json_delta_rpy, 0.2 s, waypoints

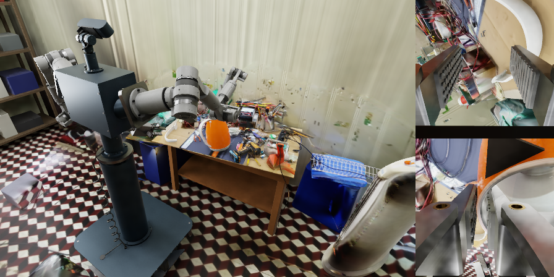R 583 -147 224, 3 36 -93, -75 -61 -26, 7. L 404 151 97, 85 -29 -43, -27 47 -84, 43. Camera -555 -860 910, 70 47 -54, 56 -83 0

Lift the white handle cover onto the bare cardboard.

{"right": {"position": {"x": 0.9, "y": 6.6, "z": 1.2}, "rotation": {"roll": -1.6, "pitch": -0.4, "yaw": 4.0}, "grip": 0.00}, "left": {"position": {"x": -1.8, "y": 1.0, "z": 12.9}, "rotation": {"roll": 0.1, "pitch": 0.0, "yaw": 0.5}, "grip": 0.56}}
